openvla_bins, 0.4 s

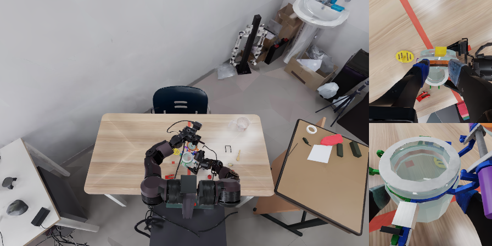R 27 242 1361, -88 -11 47, 36 -80 48, 83. L 54 105 1266, 16 27 95, 86 43 -26, 25. Camera 1337, 0 -51 -86

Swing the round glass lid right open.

128 128 128 128 128 128 255 129 128 127 128 128 129 68
